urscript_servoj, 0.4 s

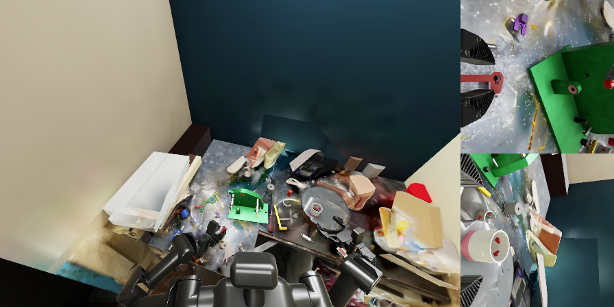R joints 6 -13 -60 -138 -2 57 78, 373 -452 207, 90 34 -26, 35 -94 0, 105. L joints -3 59 -18 -141 72 51 26, 393 130 30, 62 -43 -66, -58 -81 -1, 33. Camera -75 76 1192, 70 -1 -71, -2 -100 0
servoj([0.0981, -0.2327, -1.0421, -2.4102, -0.0428, 0.9951, 1.3658]) # right
rq_move(0) # right
servoj([-0.0523, 1.0339, -0.3178, -2.4616, 1.2510, 0.8986, 0.4473]) # left
rq_move(176) # left

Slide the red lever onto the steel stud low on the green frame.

servoj([-0.0560, 1.0296, -0.3238, -2.4563, 1.2458, 0.8992, 0.4434]) # left
rq_move(187) # left
